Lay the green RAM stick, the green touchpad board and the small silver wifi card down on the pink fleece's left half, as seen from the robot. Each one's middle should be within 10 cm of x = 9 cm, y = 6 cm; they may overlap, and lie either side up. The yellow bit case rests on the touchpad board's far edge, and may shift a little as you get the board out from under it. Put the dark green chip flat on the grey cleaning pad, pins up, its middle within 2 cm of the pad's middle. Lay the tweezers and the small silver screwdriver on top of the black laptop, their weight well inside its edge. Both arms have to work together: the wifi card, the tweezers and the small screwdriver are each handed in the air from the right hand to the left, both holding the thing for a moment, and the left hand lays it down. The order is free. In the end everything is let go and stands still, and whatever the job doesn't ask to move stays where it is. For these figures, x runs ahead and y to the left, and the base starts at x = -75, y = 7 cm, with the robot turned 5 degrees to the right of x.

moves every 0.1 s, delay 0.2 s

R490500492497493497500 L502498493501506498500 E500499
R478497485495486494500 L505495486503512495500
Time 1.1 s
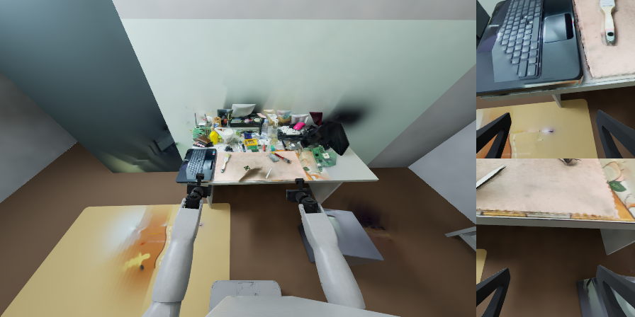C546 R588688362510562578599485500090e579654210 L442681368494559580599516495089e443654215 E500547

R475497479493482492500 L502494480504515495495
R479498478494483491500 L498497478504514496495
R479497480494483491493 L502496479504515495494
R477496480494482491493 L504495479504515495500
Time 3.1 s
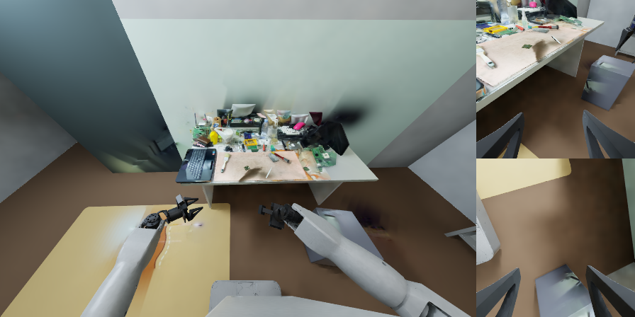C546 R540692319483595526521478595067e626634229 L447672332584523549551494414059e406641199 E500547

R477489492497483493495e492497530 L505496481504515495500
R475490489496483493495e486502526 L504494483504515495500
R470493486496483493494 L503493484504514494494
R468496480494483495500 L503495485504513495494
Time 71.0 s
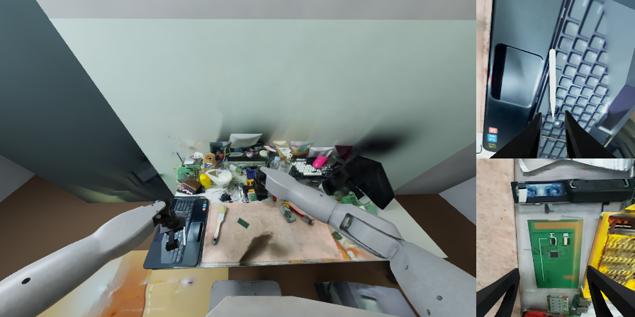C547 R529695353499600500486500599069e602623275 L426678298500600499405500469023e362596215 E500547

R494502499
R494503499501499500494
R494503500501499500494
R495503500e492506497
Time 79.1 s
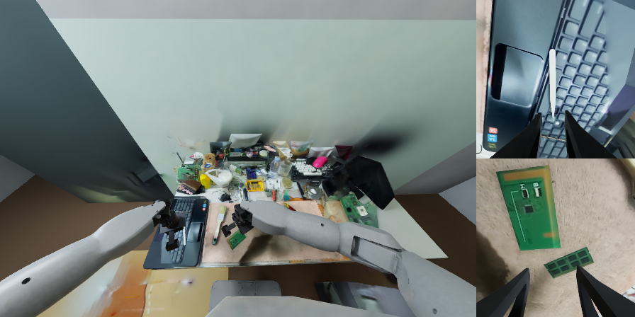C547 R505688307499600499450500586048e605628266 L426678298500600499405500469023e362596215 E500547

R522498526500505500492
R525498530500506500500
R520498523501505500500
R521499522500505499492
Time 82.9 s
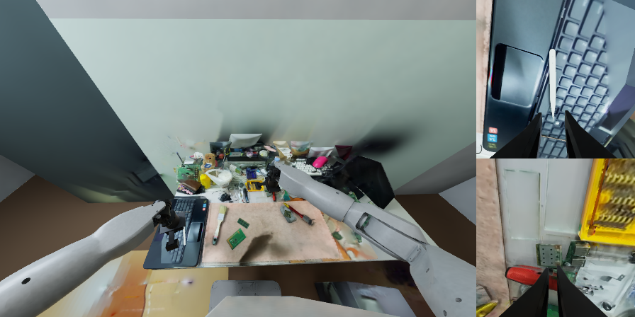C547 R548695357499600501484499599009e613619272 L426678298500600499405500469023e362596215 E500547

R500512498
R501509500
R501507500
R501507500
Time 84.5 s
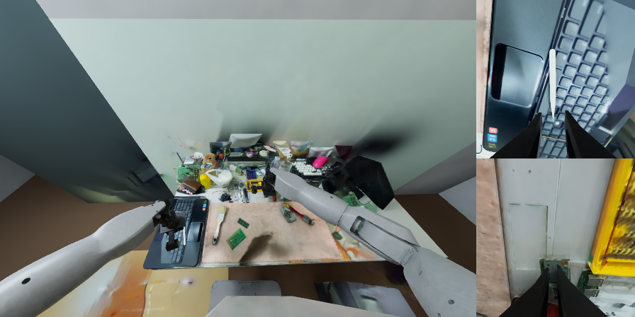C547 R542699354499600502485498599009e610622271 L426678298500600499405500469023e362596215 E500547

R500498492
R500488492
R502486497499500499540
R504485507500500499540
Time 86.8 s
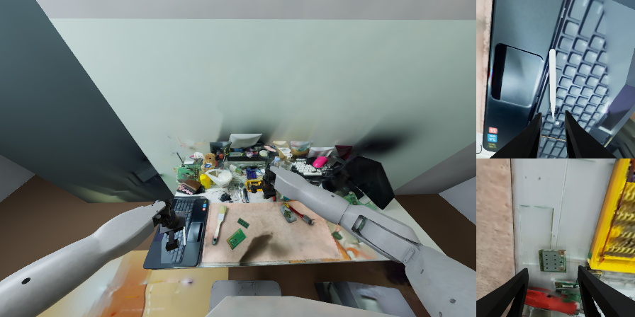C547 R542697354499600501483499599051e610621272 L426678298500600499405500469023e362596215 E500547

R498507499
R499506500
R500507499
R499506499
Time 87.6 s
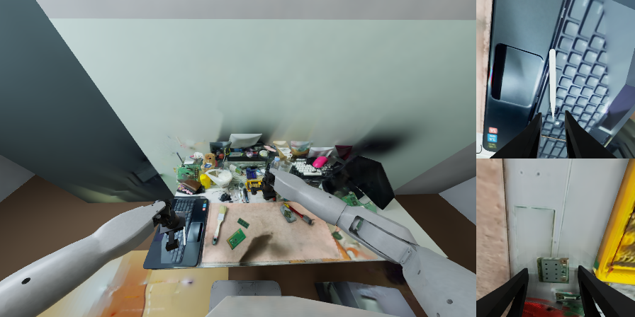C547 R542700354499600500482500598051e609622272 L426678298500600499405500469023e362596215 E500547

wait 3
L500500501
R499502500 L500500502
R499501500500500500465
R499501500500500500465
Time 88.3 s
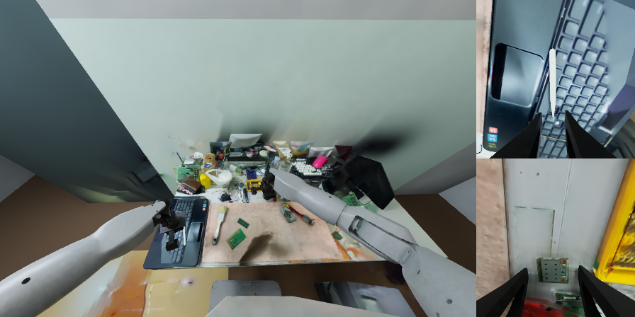C547 R542700354499600499482501598045e609622272 L426678299500600500405500469023e362596215 E500547

R500501502501500500478
R500501502501500500489
R500501502501500500489
R500501502501500500489
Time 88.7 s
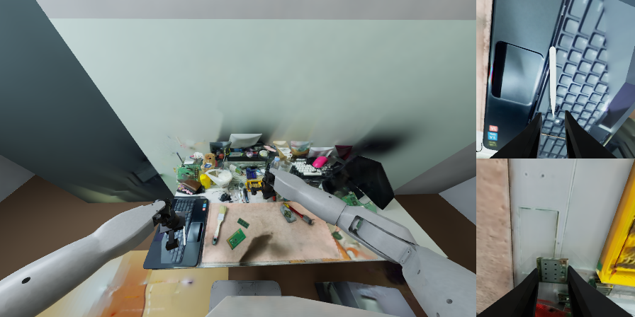C547 R542700353499600498482501598029e609621272 L426678299500600500405500469023e362596215 E500547

R500494502 L512499502501501493500
R500487502 L526497504502502485500
R499474499500501503490 L531496505503502483506
R497465494499501506490 L528498502502502485506
R500469495499501505490 L521501498501502488500
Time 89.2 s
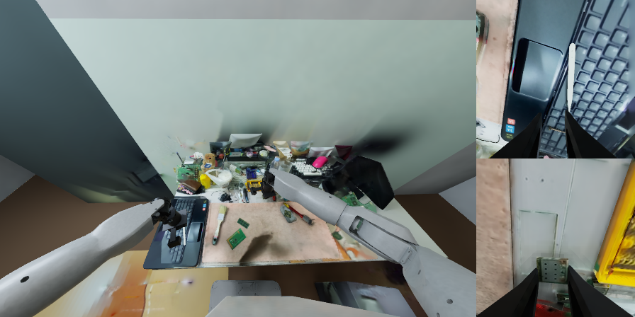C547 R540696352496600499481500598029e611621271 L434675303517598504406518472027e362596215 E500547

R499480490498502510490 L523500499501502487500
R492489482496502516490 L527498502502502484500
R490493476496501519490 L532496504503502482506e502504500
R492499471495501517490 L532498502503503482506e503505500
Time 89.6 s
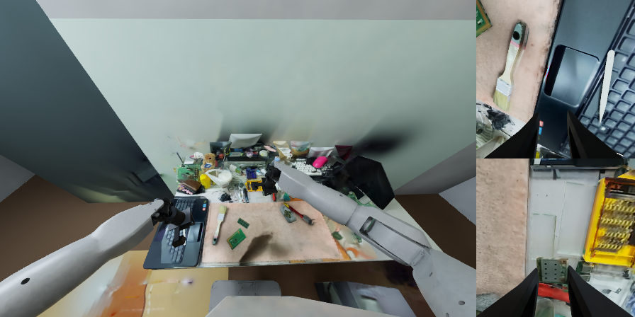C547 R537685351478598500484496599029e616621267 L445674304538592507411539475030e363598214 E500547

R491497472495501518490 L531498503503503483507
R490493475496501519490 L529495508503502483500
R490492477496501519490 L533495506503502482505
R491494476496501518490 L533496503503503481500e508513503
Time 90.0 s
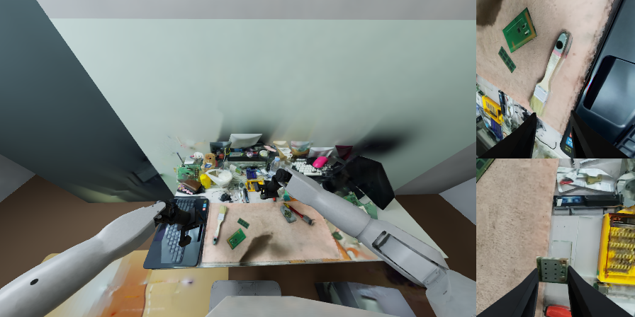C547 R532683343456590497486497599029e620625258 L456672305557582508421558480037e365601214 E500547

R490495475496500518490 L533497503503502481505e508512505
R489494474496500518490 L531498503502503483500
R490493475496501518490 L528493511504502483505
R490492476497501519490 L534492509504502481500
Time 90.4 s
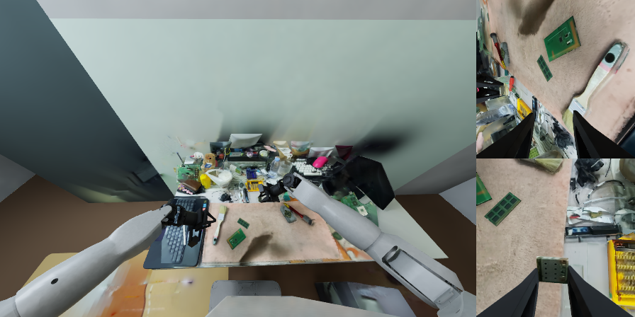C547 R527679335431573496489496599029e623629246 L469671306578562509440579486042e370609214 E500547

R490493476497500519490 L534496504503502481505e513516510
R490494475496500518490 L534497504503502482500e511513515
R489493477496500518490 L531495507504503483505
R488491478497500519490 L527489516505501482500
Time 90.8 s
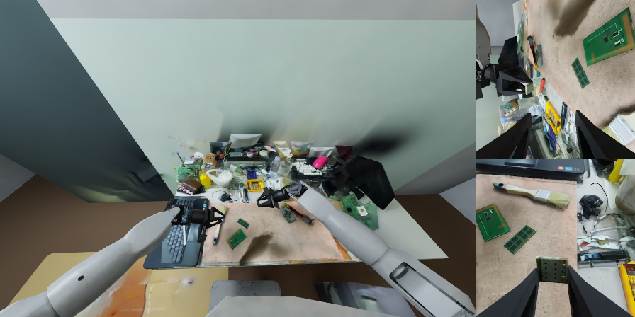C547 R524675328416555495492496600029e623632238 L483670305591541506460591490047e376616216 E500547

R487491478497500520490 L533492510503502481505e520519517
R487492476496500519490 L536496503502503482500e518516520
R487493476496500519490 L534496506504503483505
R489493478497501519490e483515474 L530489515505501482500
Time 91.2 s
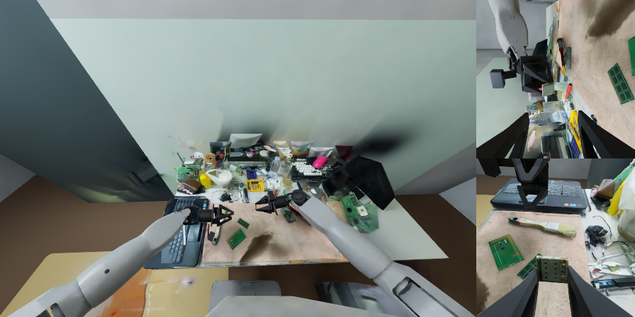C547 R518670321405530495494497600029e621637229 L495668307598517505483598494052e383623221 E500547

R489493479497500518490e482514476 L531494510503500489500e518512520
R489494480497500515490 L531499501500501496500e509504520
R491497483497499512490 L523498501
R496498490499499507490 L508491510
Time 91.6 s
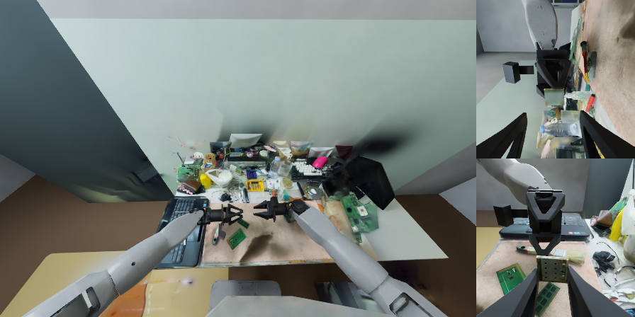C547 R514667313400504497497499600029e615641220 L507667310600502504498600498055e390628228 E500547

R500500497 L510494505
L511499500e499496512
R502498501 L514500499e499495514
R502499500 L510497502
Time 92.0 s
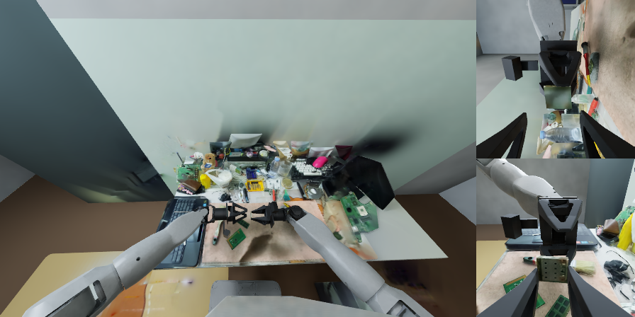C547 R513667311400500497497500600029e614642218 L511667311600501504499600498055e391628231 E500547

L504493509
L505497504
L507500500e499496509
L508501499e499496510
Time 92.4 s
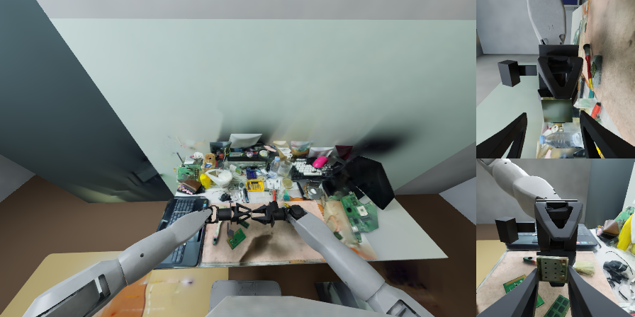C547 R513667311400500496496500600029e614642218 L513665312600501504499600499055e391628235 E500547

L505498502
L501495506
L500497503
hold
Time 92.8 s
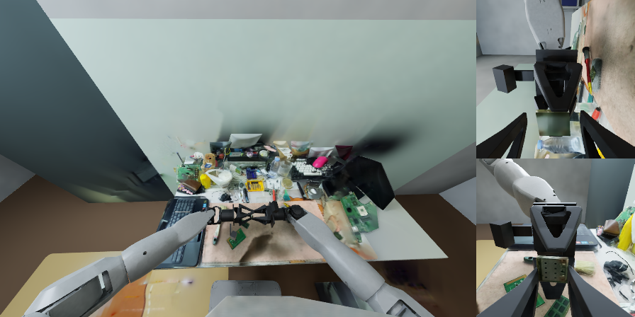C547 R513667311400500496496500600029e614642218 L516665312600501504499600499055e391627236 E500547

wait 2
L501502498
L501504497
L500504497500501501463
L500502498500501501463e498497503
L500501498500500500476
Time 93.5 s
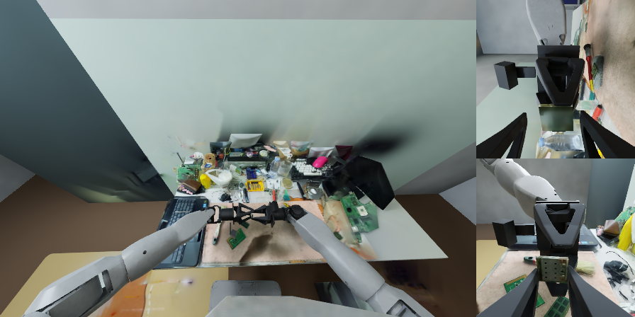C547 R513667311400500496496500600029e614642218 L515666313600501505499600499036e391627237 E500547

L501499499500500500489
L500499499500501500489
L500499499500501500489
hold
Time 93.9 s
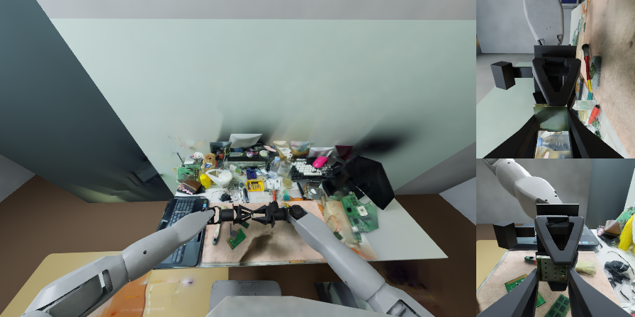C547 R513667311400499496496500600029e614642218 L516666312600502505499600499030e391627237 E500547

hold
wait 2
R499500500500500500518 L500501500
R499501500500500500518 L501501501
R515501500500500499514 L492502501500500503490
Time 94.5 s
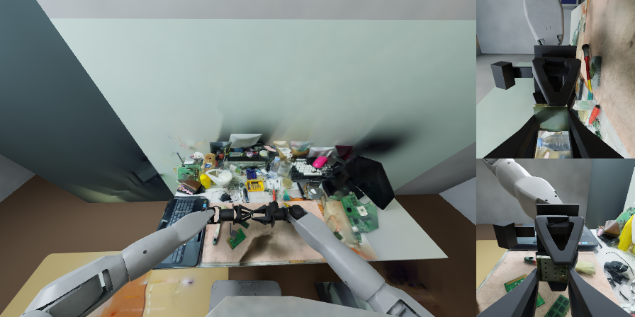C547 R513667311400499496496500600038e614642218 L516666312600501504499600499030e390626237 E500547

R530501500 L483503501500500505490
R535502501500500498500 L479504501500500506490e482482503
R539503502501500492500 L483506502500499510490e482481506
R538504499500499488500 L489506503500499514490
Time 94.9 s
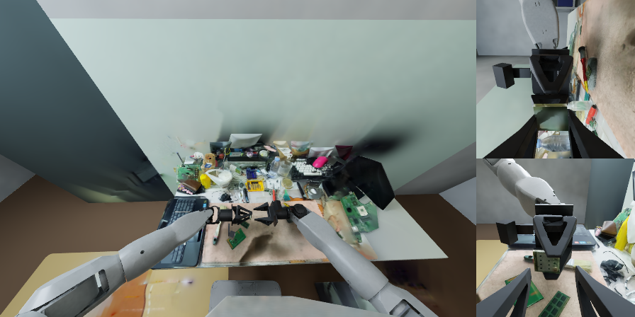C547 R521666313400500497497498600046e618640218 L511667311600506503494600498030e388624237 E500547

R534503498500499489500 L493501505501499511490
R536501500501500488500 L494503503501499511490
R537503500501500487500 L494506502500499514490
R531502498500499489500 L494503502500499511490e492488507
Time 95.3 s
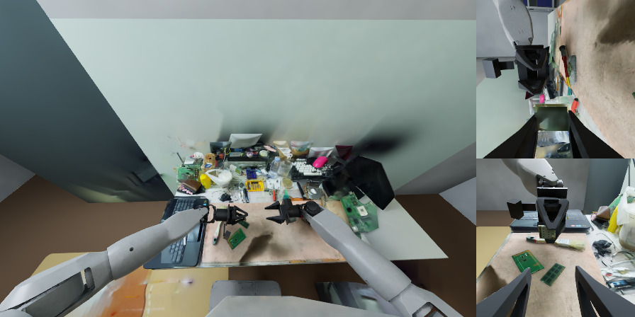C547 R534667314401515497497499600046e628634217 L508671311597524503476597498030e383618239 E500547

R535503500500500488500 L493503502500500512490e492487508
R537502500500500486500 L491506504500500515490
R531501499500499489500 L494502504501499511490
R532501500501499489500e518483497 L495502503501499512490
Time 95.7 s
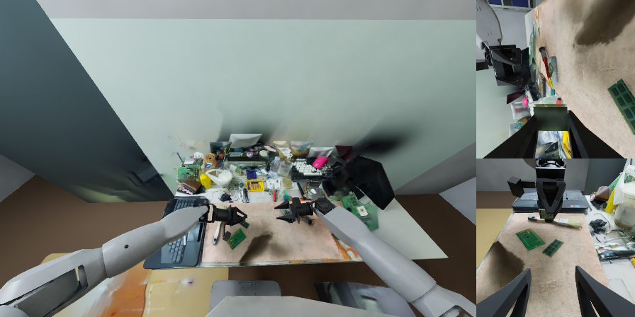C547 R548667314405532497496499600046e637626217 L505674310590544502456590497030e380615241 E500547

R532502500501500488500 L492508501500499517490
R528502498500500490500 L491508501499500518490
R526502497499499491500 L492505503500500517490
R518502498499499494500 L492505504501499518490
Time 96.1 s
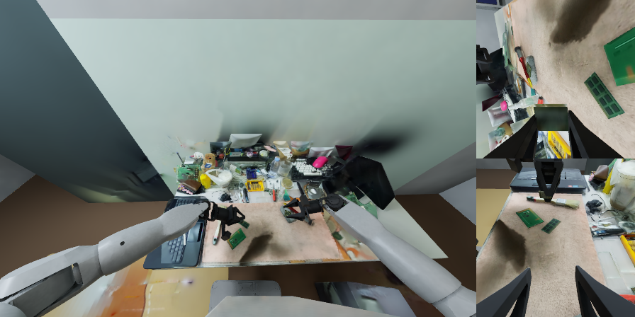C547 R559668315411545497496498600046e643620216 L502678310577564501436577496030e379612243 E500547

R512501499500500496500 L493506502500499518490
R505500499 L494506501500500518490
R502500498 L494506502500500518490
R501501498 L496505502500500517490
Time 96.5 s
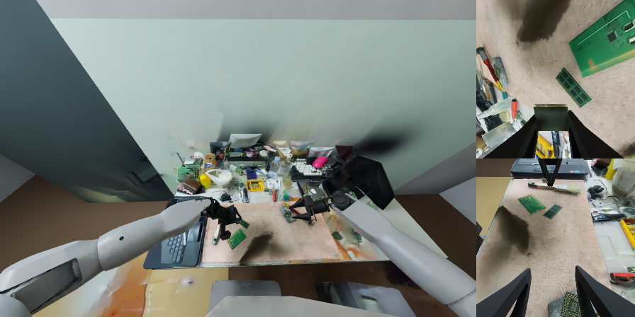C547 R563668315413549498496499600046e646617216 L497681310559581501419559496030e380611247 E500547

R501502498 L496505501500499517490
R501501498 L495507501500499517490
L497506501499500517490
L496506501499500518490
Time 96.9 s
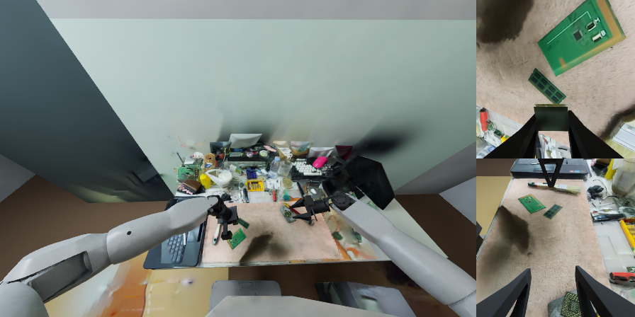C547 R563668314413549497496499600046e646617216 L493685309533594501406533495030e385613253 E500547

L497506503500500518490
L496508503500500518490
L494510502500499518490
L498519502500499511490
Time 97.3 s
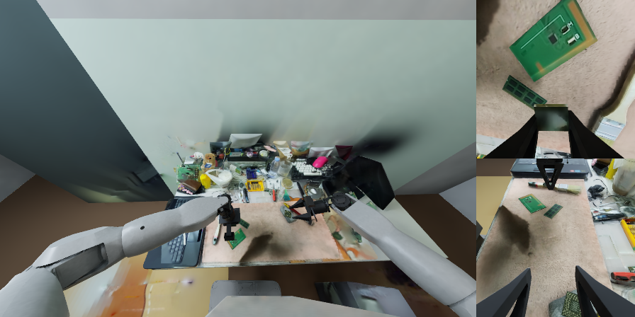C547 R563668314413549497496499600046e646617216 L490688309510600500401510496030e390615258 E500547

L501528502500499504490
L500525502
L498517500
L500509499500500501515
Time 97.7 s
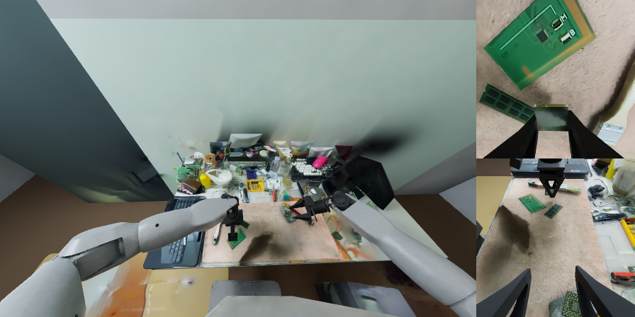C547 R563668314413549497496499600046e646617216 L490695310500600500400500495030e396618261 E500547

L500504499500500501515
L500502500500499500513
hold
hold
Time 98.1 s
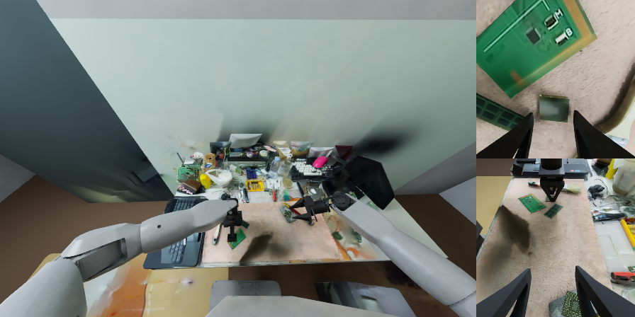C547 R563668314413549497496499600046e646617216 L490697310500600500400500495043e396618261 E500547

hold
hold
hold
hold
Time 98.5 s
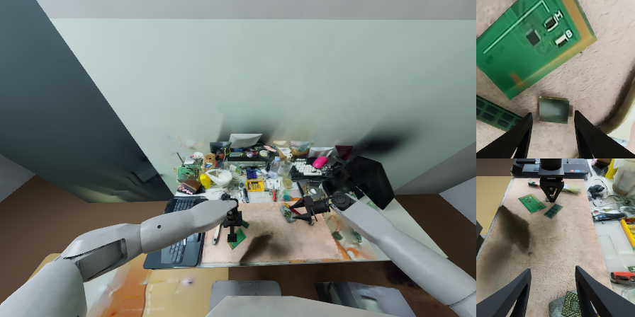C547 R563668314413549497496499600046e646617216 L489698310499600500400499495044e396618261 E500547

L500490500
L500480500
L501474501
L500477501
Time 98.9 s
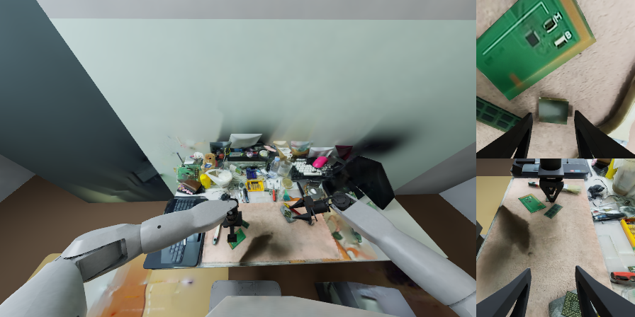C547 R563668314413549497496499600046e646617216 L490695308500600499400500495044e396618261 E500547

L498481504
L498484503
L499487501
L500489501
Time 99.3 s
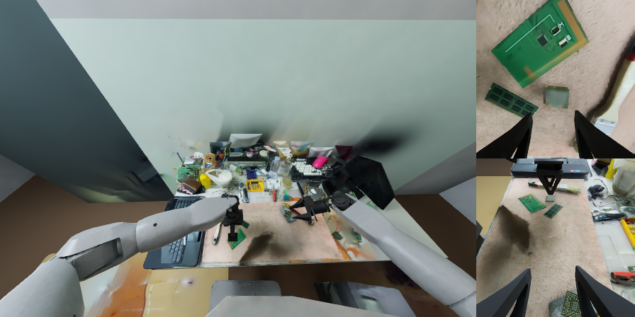C547 R563668314413549497496499600046e646617216 L490689308500600499400500496044e395617261 E500547

L500489502
L499489502
L499489502
L499491502
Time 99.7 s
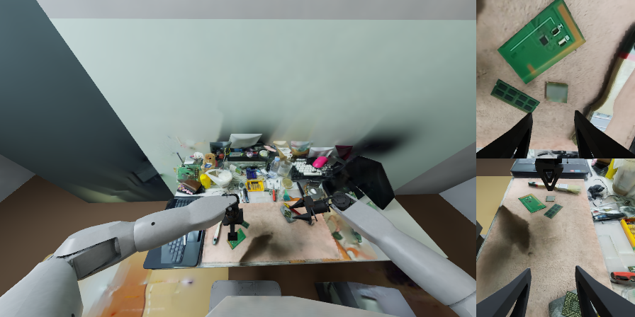C547 R563668314413549497496499600046e646617216 L490685308500600499400500496044e394616262 E500547

L499494502
L499497501
L499498501
L500498501
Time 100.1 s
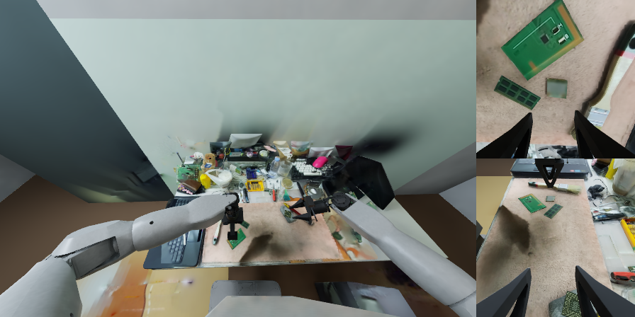C547 R563668314413549497496499600046e646617216 L490684309500600499400500495044e394615262 E500547

L500498501
hold
hold
hold
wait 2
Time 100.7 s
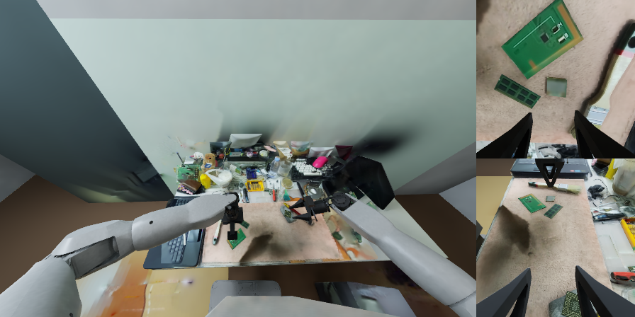C547 R563668314413549497496499600046e646617216 L490683309500600499400500495044e393615262 E500547

hold
hold
hold
hold
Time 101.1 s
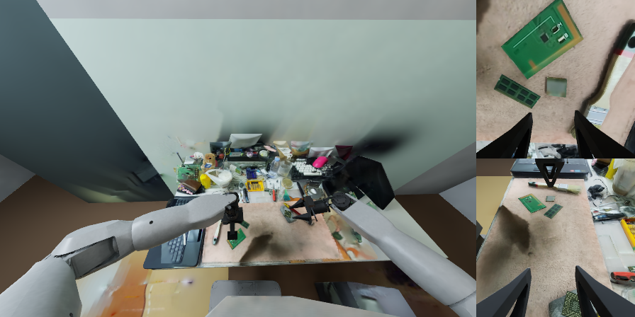C547 R563668314413549497496499600046e646617216 L490683309500600499400500495044e393615262 E500547

hold
hold
hold
hold
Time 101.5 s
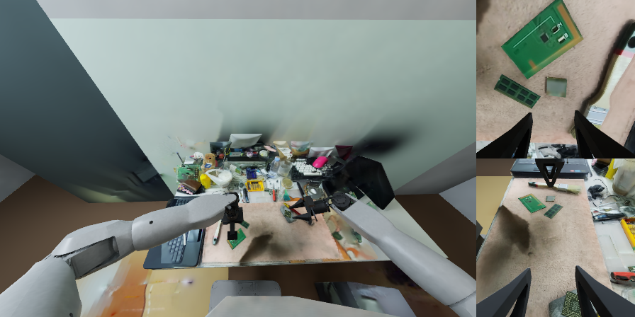C547 R563668314413549497496499600046e646617216 L490683309500600499400500495044e393615262 E500547

hold
hold
hold
hold
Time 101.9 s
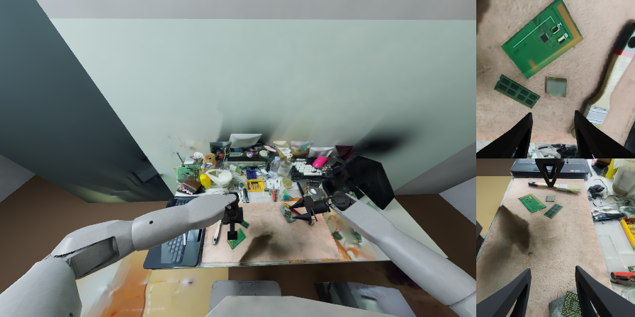C547 R563668314413549497496499600046e646617216 L490683309500600499400500495044e393615262 E500547

done
